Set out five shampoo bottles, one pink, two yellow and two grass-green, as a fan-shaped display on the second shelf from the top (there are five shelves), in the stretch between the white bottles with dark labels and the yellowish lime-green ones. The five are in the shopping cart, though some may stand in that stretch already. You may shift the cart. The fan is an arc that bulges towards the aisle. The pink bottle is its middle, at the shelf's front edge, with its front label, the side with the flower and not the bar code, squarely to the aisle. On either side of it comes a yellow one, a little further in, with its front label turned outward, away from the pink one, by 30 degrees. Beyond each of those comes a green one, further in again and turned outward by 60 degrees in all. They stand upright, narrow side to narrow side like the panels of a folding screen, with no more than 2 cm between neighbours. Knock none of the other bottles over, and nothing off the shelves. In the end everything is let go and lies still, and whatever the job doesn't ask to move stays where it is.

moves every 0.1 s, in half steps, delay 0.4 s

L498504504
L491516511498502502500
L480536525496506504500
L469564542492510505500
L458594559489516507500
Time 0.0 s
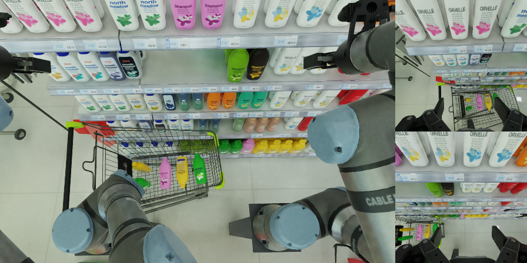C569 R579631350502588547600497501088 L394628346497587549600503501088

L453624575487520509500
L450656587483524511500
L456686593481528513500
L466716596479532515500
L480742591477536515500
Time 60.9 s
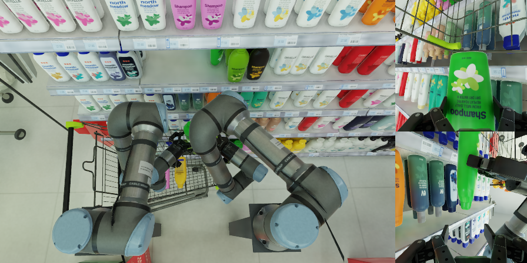C569 R502763358422500563437500422065 L490797368559527576420511559075

L498494504506502500490
L498492506508502501490
L497488508510502503490
L495488508510502503490
L496490506508502503490
L496490506508502503490
L498490506508502501490
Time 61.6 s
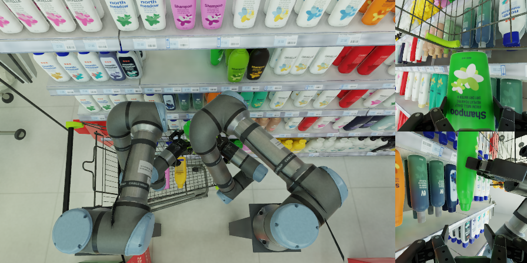C569 R502763358422500563437500422065 L490796370560526576420510560075

L498490506508502501490
L498492506506502500490
L498492506
L498494504504502500490
L498494504506502500490
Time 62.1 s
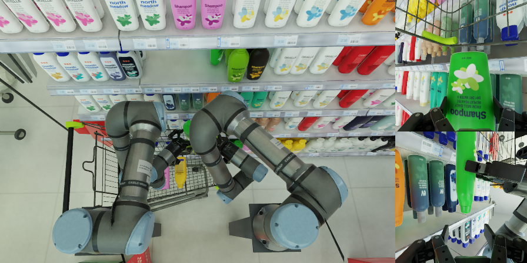C569 R502763358422500563437500422065 L489794371560523576421506561075

L498494506
L498494506
L498494504504500502490
L498494504504500502490
L498494504506502502490
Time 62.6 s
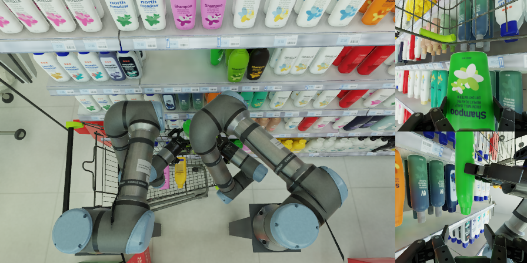C569 R502763358422500563437500422065 L489793372561521576421504562075

L498494504
L498494504
L498494502
L500496502
hold
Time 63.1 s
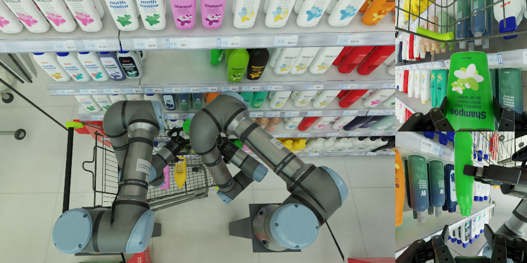C569 R502763358422500563437500422065 L488792372561520577422502562075

hold
hold
hold
R489500507
R481500515
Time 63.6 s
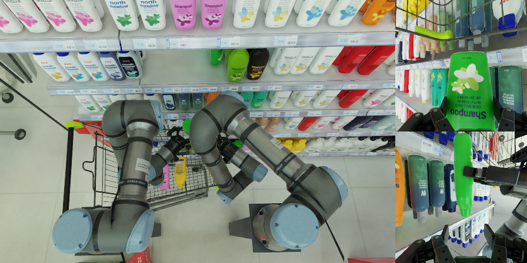C569 R502763358422500563437500422065 L488791373562519576422501563075

R472502522502498500500
R466502526
R462502530506498500500
R460502529506498500500
R460502529506498500500
R462502528
R470502522
R473502520
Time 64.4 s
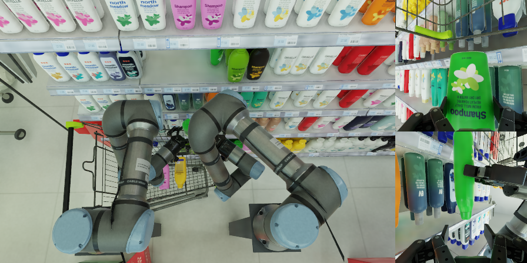C569 R498763361422500562438501422065 L488791373562519576422501563075

R475502520
R475500518
R477500519
R477500517
R479500517
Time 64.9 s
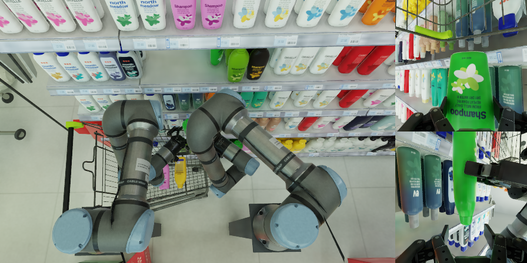C569 R493764365421498562438503421065 L488791373562519576422501563075

R481500515
R483500513
R485498511
R487498511
R487498509
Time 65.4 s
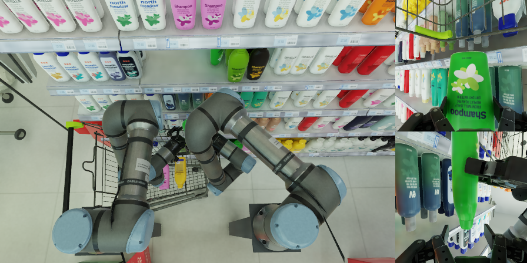C569 R490764367421498562438503421065 L488791373562519576422501563075

R489500509502498498500
R489500509
R489500507
R491500507
R492500505
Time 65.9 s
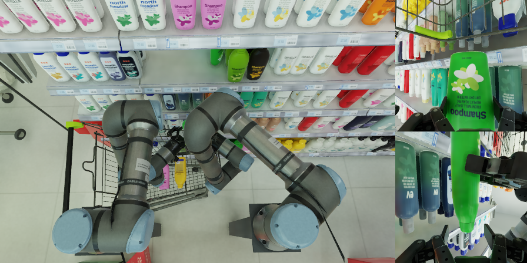C569 R488764369421498562438503421065 L488791373562519576422501563075

R492500505
R492500505
R492500505
R492500505
R492500505
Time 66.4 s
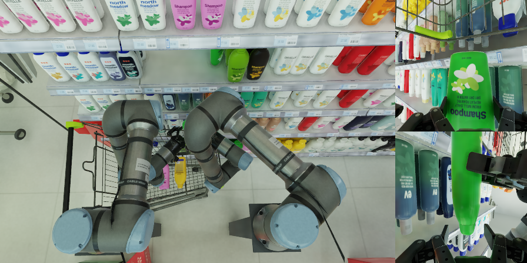C569 R486764370421498561439504421065 L488791373562519576422501563075

R494500506
R494498506
R494498506
R496498504
R496500504
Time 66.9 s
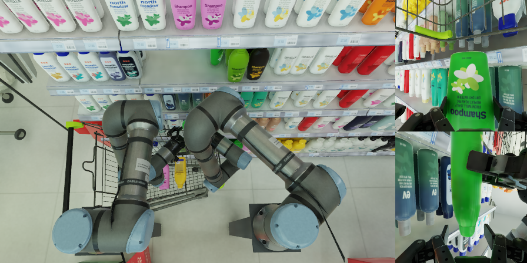C569 R485764371421498561439504421065 L488791373562519576422501563075

R498500502500500500460
R498500502500500500460
R498500502500500500460
hold
R498500500500500500460
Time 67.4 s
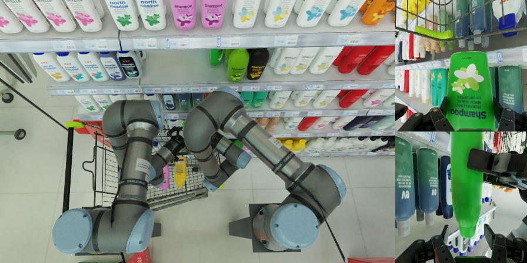C569 R485764371421498561439504421065 L488791373562519576422501563075

R500500500500500500461
R500500500500500500471
R500500500500500500472
R500500500500500500472
hold
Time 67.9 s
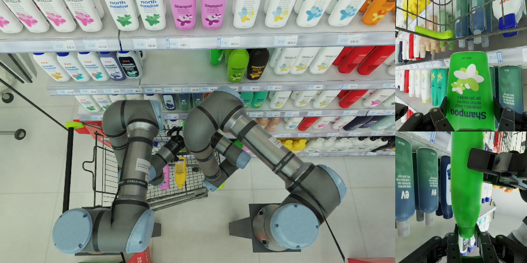C569 R484764371421498561439504421029 L488791373562519576422501563075

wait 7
L500500500502500500514
L500500500502500500513
L500500500502500500513
L500500500502500500513
L500500500500500500512
hold
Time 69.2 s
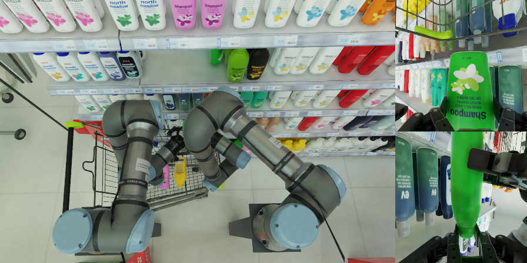C569 R484764371421498561439504421028 L488791373562519576422501563075

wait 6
L493496491
L485494481
L478492472
L472492468
L470494464
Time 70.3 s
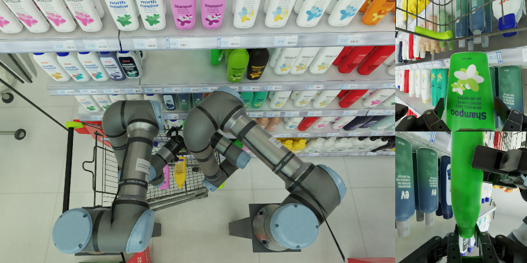C569 R484764371421498561439504421028 L488791373562518576422501563087

L468492462
L476494468
R494490504500502502490 L482496475
R489480507498504502490 L485496481
R483470511498506502490 L489498485
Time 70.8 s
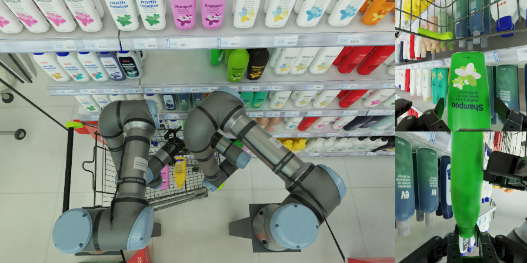C569 R484764371421498561439504421028 L485790369562518577422501563087

R481464513496506502490 L489498485
R479462515496506500490 L491498487
R477462515496506500490 L491498487
R477460515496506500490 L491498487
R477462515496506500490 L491498487
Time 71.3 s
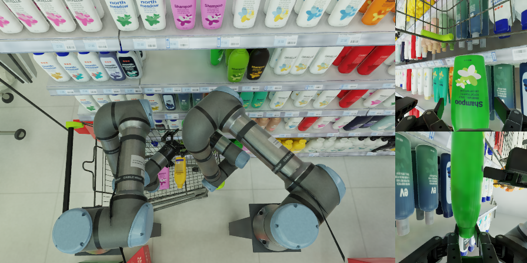C569 R483762372422498562438503422028 L482789366562518577422501563087

R479460513496506500490 L493500489
R479460511494506502490 L495500492
R479458511494506502490 L496500494
R479458509494506502490 L498500496
R479456509496506500490
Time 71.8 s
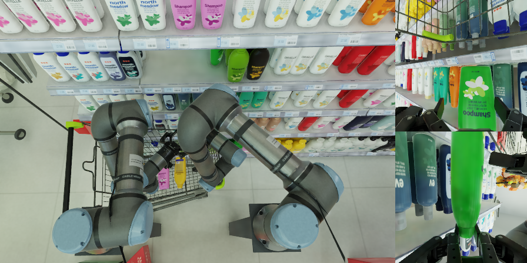C569 R480756374424499564436502424028 L481789364562518577422501563087

R479456509496506500490
R479456509496508500490
R481458509496506500490
R482458507496508500490
R484456505496506502490
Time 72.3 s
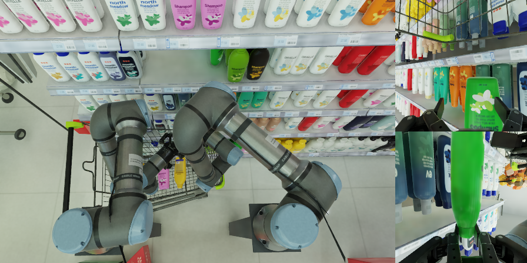C569 R477749376426500567433499426028 L480789363562518577422501563087

R484456503496508502490
R484454501496508502490
R484454501496508500490
R484454501496508500490
R484454501496506500490
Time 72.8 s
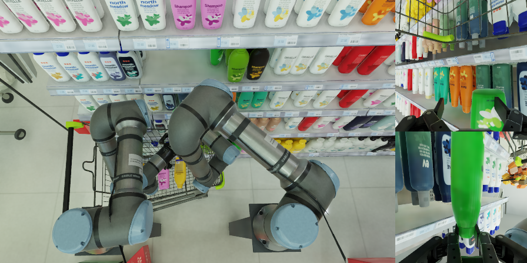C569 R474743377428501569431498428028 L480789363562518577422501563087

R486456501496506500490
R488456499496506500490
R490454497496508500490
R490454495496508500490
R490454495496508502490
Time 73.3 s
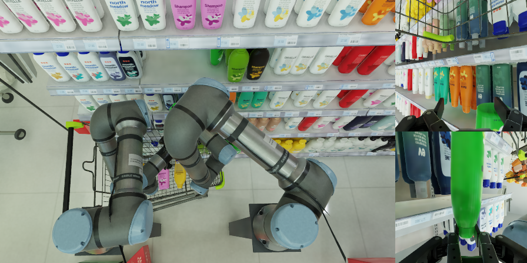C569 R471736377431502572428496431028 L480789363562518577422501563087

R492452493496508502490
R492452493496508502490
R492452493496508500490
R492454493496508500490
R490456499498508500490
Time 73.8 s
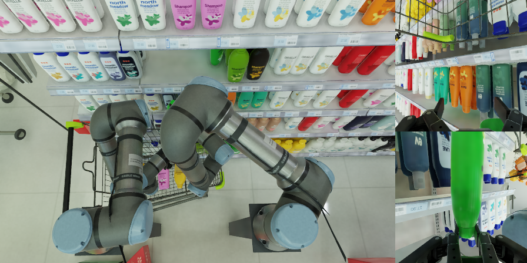C569 R470729377433503575425495434028 L480789363562518577422501563087

R488458503498508500490
R485460509500508500490
R481460513502506498490
R481460517502506498490
R479460517502506498490
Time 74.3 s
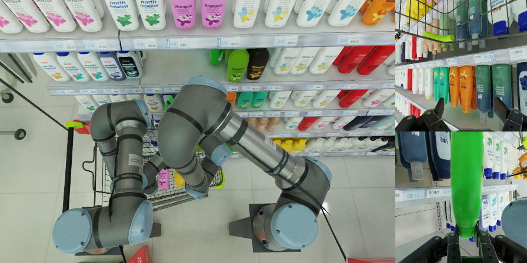C569 R468722376437504577423493437028 L480789363562518577422501563087

R477460519502508498490
R477460519504508498490
R477460519504508498490
R479460519504508498490
R479460517502508498490
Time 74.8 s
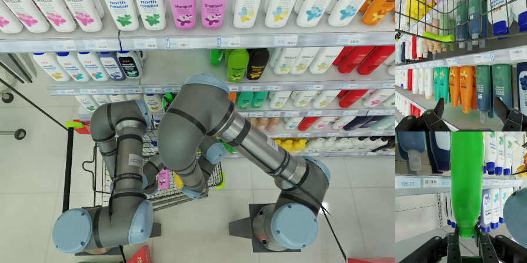C569 R466716378439504579421494440028 L480789363562518577422501563087

R481458517502508498490
R481458515502508500490
R481456515502508500490
R481456515502508500490
R481456515502508498490
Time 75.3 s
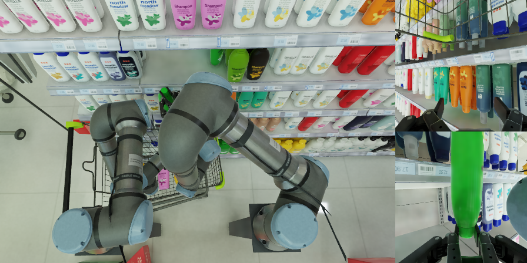C569 R462710381443503582418496443028 L480789363562518577422501563087

R481456513504508498490
R481456513504506498490
R483456511502506498490
R483454511502506498490
R485454509502508498490
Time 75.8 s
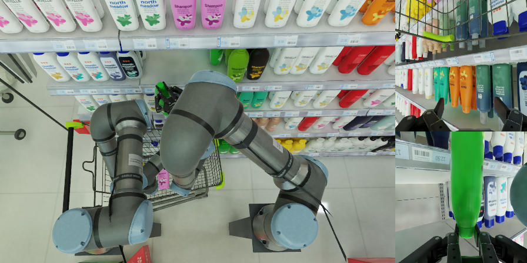C569 R460703383446503584416496446028 L480789363562518577422501563087

R485456509502508498490
R487458509502508498490
R488462507502506500490
R489464507
R490468505502504500490
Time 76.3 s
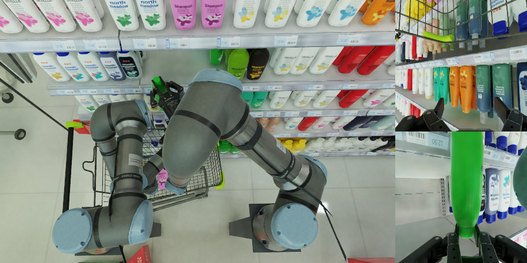C569 R457696385449502586414498449028 L480789363562518577422501563087

R492470505
R492474505502504498490
R494476506
R494482504
R496482504500504500490
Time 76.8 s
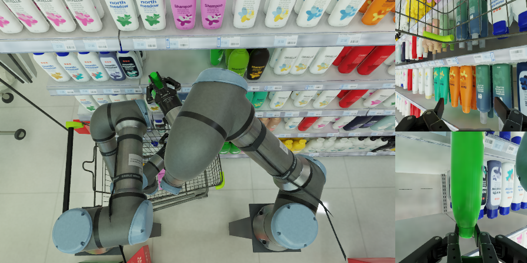C569 R456691386452501588412499452028 L480789363562518577422501563087

R496484502
R496484502
R496486502
R496486502500502500490
R496488502
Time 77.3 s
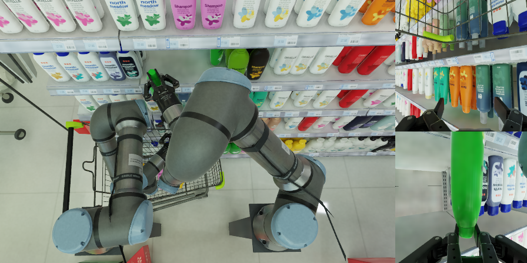C569 R455687386453501588412499453028 L480789363562518577422501563087

R498488502
R498490502
R498490502502502498490
R498490502
R498490502
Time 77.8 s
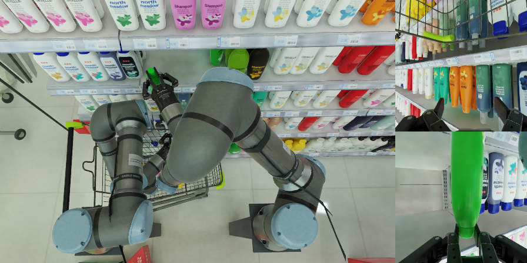C569 R454685387454500589411499454028 L480789363562518577422501563087

R498492500
R498492500
R498492500
R498492502500502500490
R498492502
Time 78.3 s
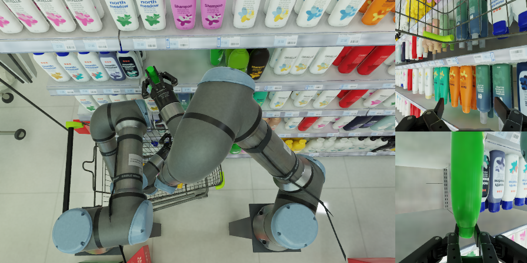C569 R454684387455500589411500455028 L480789363562518577422501563087

R498492502
R498492502
R498494500
R498496500
hold
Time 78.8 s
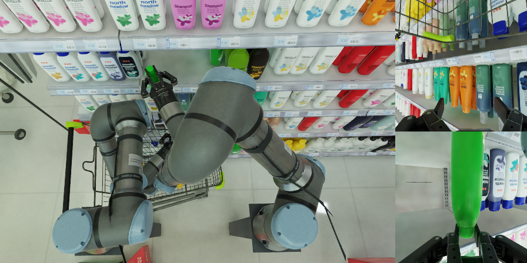C569 R454683387455500590410500455028 L480789363562518577422501563087

hold
hold
L490508499498502504485
L480516497495504510485
L472524494493506514485
L466528492491508517490
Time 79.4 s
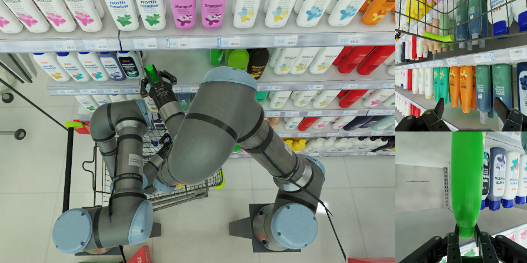C569 R454682387456500590410500456028 L480789363562518577422501563087

L462530492491508519500
L467528490491508517500
L464528492491508517500
L464528492491508517500
L462528492491508517500
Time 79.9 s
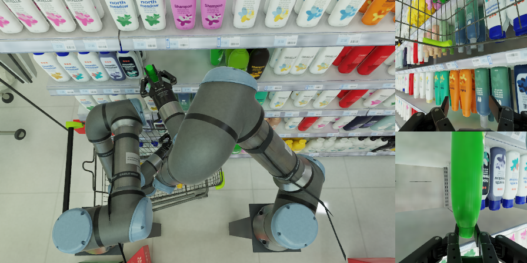C569 R453682387456500590410500456028 L478791363562523575424498564073

L460530491489508519500
L460530491489510519500
L464526492491508517500
L464526492491508517500
L464526492491508517500
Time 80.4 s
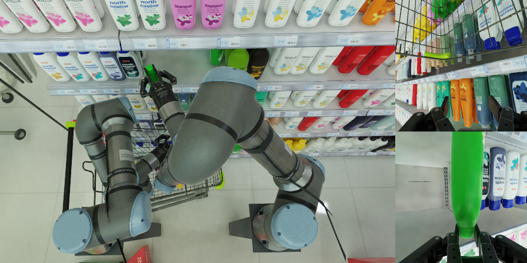C569 R453682387456500590410500456028 L472796361563533571427494568073

L462528492491508517500
L460530491491510519500
L468524494491508515500
R497500512 L468524494491508515500
R496500524500502500490 L468524494491508515500
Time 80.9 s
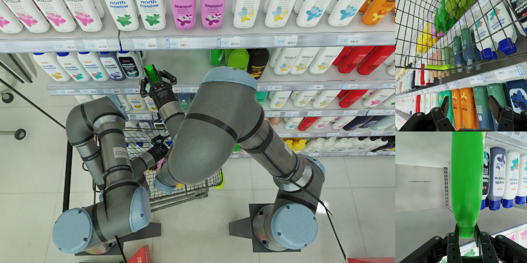C569 R453682387456500590410500456028 L467800360562543566431491571073

R494500536 L464526492491508517500
R491502544500504498490 L462528492491508517500
R491502548 L460530491491508519500
R491502544500504498490 L464528492491508517500
R491502544 L462528492491508517500
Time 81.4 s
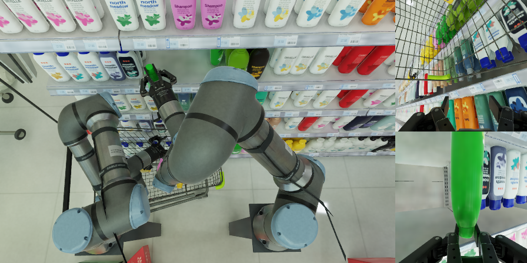C569 R453682388456500590410500456028 L462804359561551561435488575073

R491502546498504498490 L462528492491508517500
R491504548 L460528491491508519500
R491504548498504498490 L460528491489508519500
R491504549 L460530491489508519500
R491502544500504500490 L462526492491508517500
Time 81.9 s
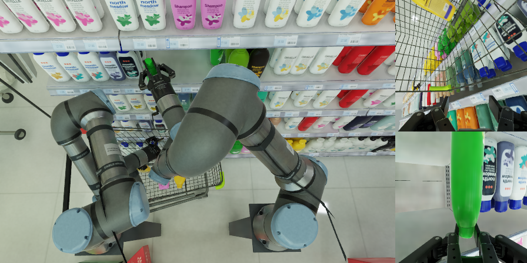C569 R452681394458500591409500458028 L456808358558560556439486578073

R491502546 L462528492491508517500
R491502546500504500490 L462528492491508519500
R491502548 L460528491491508519500
R491502548500504498490 L460530491489510519500
R491502549 L460530491489510519500
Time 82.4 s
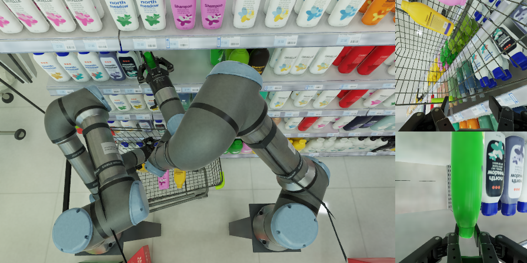C569 R451681401459500591409500459028 L451813356554568550444485581073

R491504544498504498490 L462526492491508517500
R491504546 L462526492491508517500
R491504546 L462526492491508517500
R491504548500504498490 L460528491491508519500
R491502548 L460530491491508519500
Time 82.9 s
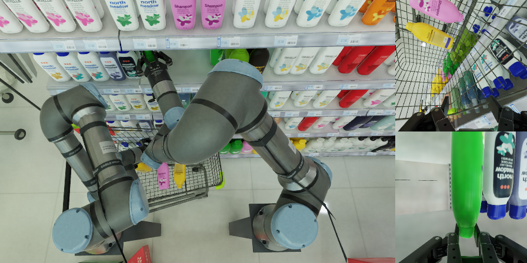C569 R449681408461500592408500461028 L445817355549575544450484585073

R491502549 L458530491489508519500
R491502544 L462528494491508517500
R491502546 L462526494491508517500
R491504546 L462528494491510519500
R491504548498502500490 L462528494491510519500
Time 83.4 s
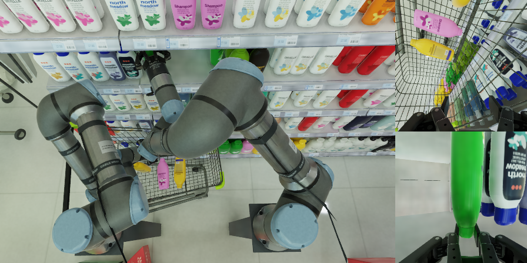C569 R448681416463501593407501463028 L439822353542582537455483588073

R491504548 L460528493491510519500
R491504549 L460530491491510519500
R491504544 L464526494491508517500
R491504542 L462526494491508519500
R491504542 L462526494491508519500
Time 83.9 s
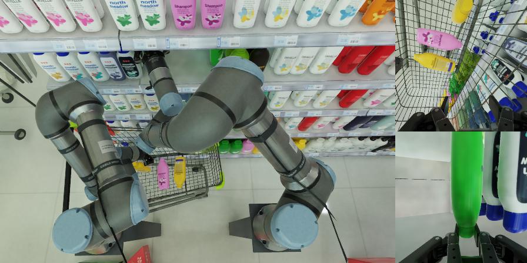C569 R447681422463501593407501463028 L434826352537588532460484590073

R491506540 L460528493491508519500
R493506542 L460528491491510519500
R494506536 L464526494491508517500
R496512528 L464526494491508517500
R497516518 L462528494491508517500
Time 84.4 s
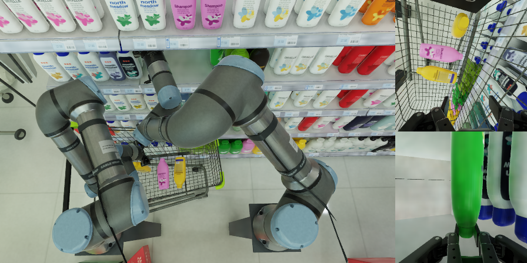C569 R446681429464501593407501464028 L428830351529592526466485593073

R497522510 L462528494491510519500
R498522506 L464526494491508517500
R500518504 L464526494491508517500
R500512502 L462526494491508517500
R500508502 L470520494493506514500
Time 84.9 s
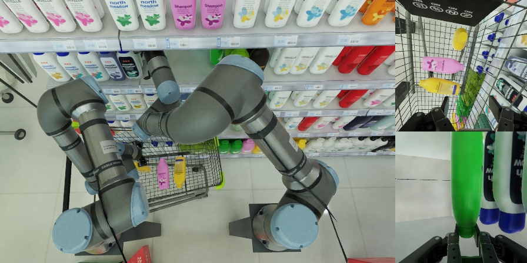C569 R445682433464501593407501464028 L422834350521596520471486595073

R500506500500500500514 L470522494491508515500
R500504500500500500511 L470524492491508515500
R500502500500500500511 L467528490491508517500
R500502500500500500511 L465530490491508519500
R500500500500500500510 L463530490489510519500
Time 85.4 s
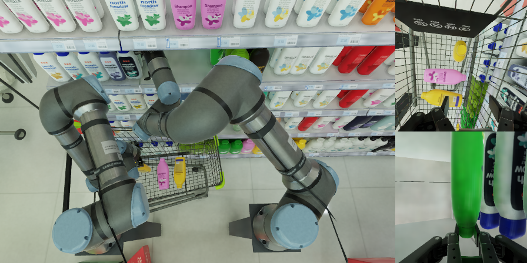C569 R445684434464501593407501464028 L417838349513598515476488596073

L465528490491508517500
L465528490489508517500
L465528490489508517500
L467526490491508515500
R503502488 L471524490491508515500
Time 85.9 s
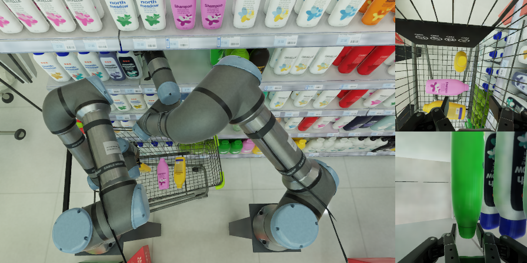C569 R445684434464501593407501464039 L412842348504599510481491598073

R507502478 L472522492493508514500
R510502467 L474522492493506514500
R513496459 L476520492493506512500
R515494455 L476520492493506512500
R515494453 L476520492493506512500
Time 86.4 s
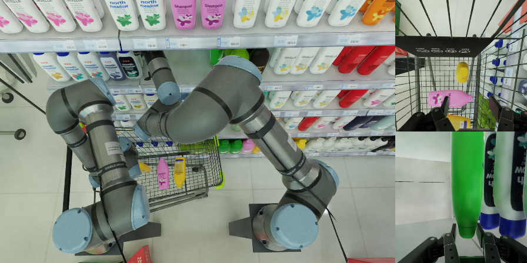C569 R445685433464501593407501464039 L406845347496600505486494599073

R515494453 L476520492493506512500
R515494451 L476520492493506512500
R512496463 L482516493493504510500
R510496463502498500500 L488512493496502506500
R509496460 L494508496
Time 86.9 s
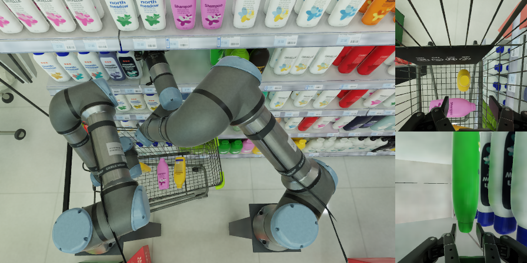C569 R447685428464502593407501464039 L403848346489599502489497599073

R509496456 L498504496
R509494452500498500500 L500504498
R509494451
R507494450500496500500
R507494450
